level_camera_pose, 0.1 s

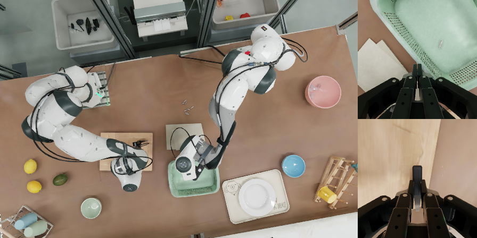R -248 1321 -49, -4 82 57, -11 -57 81, 12. L 55 1256 -143, 11 99 -6, -54 1 -84, 4. Camera 1380, 0 100 8, 100 0 0
R438830238496582557489443581012 L514814214511599494446501416004

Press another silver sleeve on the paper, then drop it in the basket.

R437829239494582557487443581000 L515814200523595480437499422000
